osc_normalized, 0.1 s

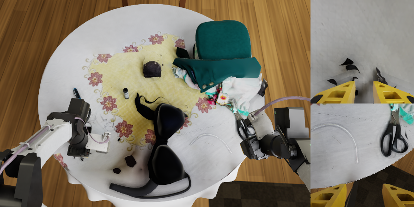R 286 -263 153, 36 18 -92, 43 -90 0, 39. L 280 289 17, 0 0 -100, -100 -1 0, 18. Camera 32 34 904, 45 1 -90, 5 -100 1

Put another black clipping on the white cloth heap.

[0.000, 0.000, 0.000, 0.000, 0.000, 0.000, 0.18, 0.017, -0.012, 0.047, 0.002, 0.009, 0.013, 0.61]
